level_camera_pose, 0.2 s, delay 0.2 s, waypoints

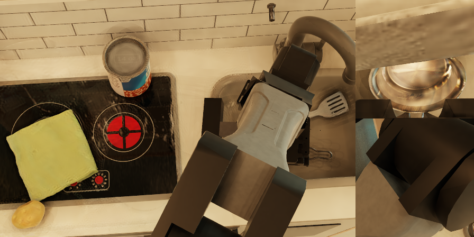R 197 851 202, 21 98 -3, 9 1 100, 19. Camera 811, 0 96 29, 100 0 0
R549713300521598497509501600019

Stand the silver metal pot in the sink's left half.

R549712301520598498509500600036
